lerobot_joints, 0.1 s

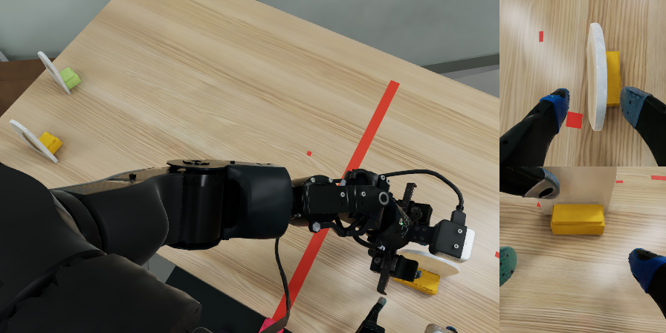R joints -33 12 -2 75 6 6 21, 196 -185 49, 88 9 -47, 10 -99 -1, 95. L joints -37 7 70 40 -16 -28 18, 277 -155 66, 12 -65 -75, -99 -11 -7, 44. Camera 44 14 675, 36 20 -91, 48 -88 0
{"right_j1.pos": -32.6, "right_j2.pos": 11.6, "right_j3.pos": -1.5, "right_j4.pos": 74.9, "right_j5.pos": 6.5, "right_j6.pos": 6.2, "right_j7.pos": 21.0, "right_grip.pos": 100, "left_j1.pos": -37.2, "left_j2.pos": 7.3, "left_j3.pos": 70.4, "left_j4.pos": 40.3, "left_j5.pos": -16.5, "left_j6.pos": -27.9, "left_j7.pos": 18.3, "left_grip.pos": 47}

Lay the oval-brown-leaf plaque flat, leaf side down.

{"right_j1.pos": -32.6, "right_j2.pos": 11.6, "right_j3.pos": -1.5, "right_j4.pos": 74.9, "right_j5.pos": 6.5, "right_j6.pos": 6.2, "right_j7.pos": 21.0, "right_grip.pos": 100, "left_j1.pos": -37.4, "left_j2.pos": 7.3, "left_j3.pos": 70.4, "left_j4.pos": 40.1, "left_j5.pos": -16.4, "left_j6.pos": -28.3, "left_j7.pos": 17.5, "left_grip.pos": 47}
